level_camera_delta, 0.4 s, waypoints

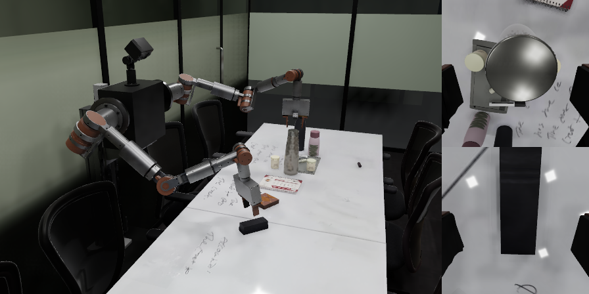R 129 837 1525, 19 98 9, 44 0 -90, 72. L 408 652 2139, 0 100 0, -99 0 15, 72. Camera 943, 0 34 94, 100 0 0

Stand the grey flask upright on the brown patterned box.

R500500500500500500499 L494536500501499501500
